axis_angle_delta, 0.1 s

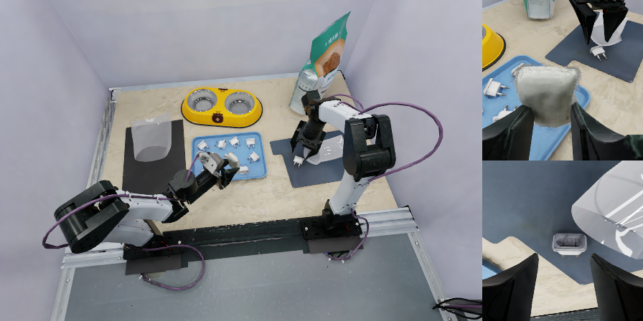R 291 -255 49, 8 4 -100, -54 -84 -8, 54. L 213 15 141, 61 -79 -2, -79 -61 0, 34. Camera -190 12 889, 49 -3 -87, -10 -99 -2

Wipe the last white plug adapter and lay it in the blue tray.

right position: 0.0 0.2 0.0; rotation: -0.49 -0.14 0.86 3.1; gripper: 5.4
left position: 0.0 0.0 0.0; rotation: -0.19 -0.27 -0.94 0.1; gripper: 0.0
